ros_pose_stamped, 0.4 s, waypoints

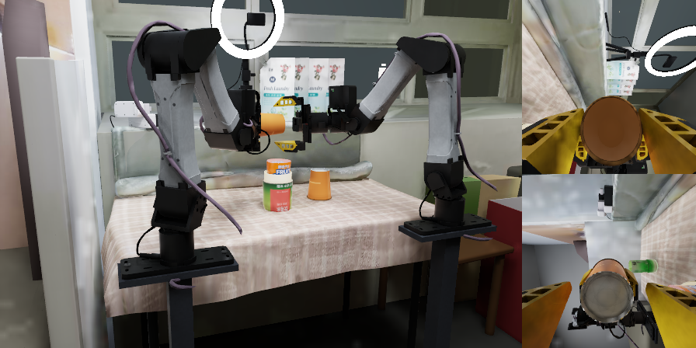R 349 -27 227, 36 93 -3, -3 -2 -100, 94. L 348 54 226, 91 -40 -1, 2 1 100, 69. Camera -745 411 353, 92 -33 -22, -33 -94 0
right_pose: {position: {x: 0.3488, y: -0.0268, z: 0.2271}, orientation: {x: -0.705, y: 0.137, z: -0.119, w: 0.686}}
right_gripper: {position: 0.0936}
left_pose: {position: {x: 0.3476, y: 0.0545, z: 0.2260}, orientation: {x: 0.593, y: 0.394, z: 0.378, w: 0.592}}
left_gripper: {position: 0.0688}

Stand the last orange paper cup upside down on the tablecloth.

right_pose: {position: {x: 0.3506, y: -0.0204, z: 0.2282}, orientation: {x: -0.702, y: 0.134, z: -0.119, w: 0.689}}
right_gripper: {position: 0.0684}
left_pose: {position: {x: 0.3474, y: 0.0546, z: 0.2258}, orientation: {x: 0.593, y: 0.394, z: 0.377, w: 0.593}}
left_gripper: {position: 0.0681}
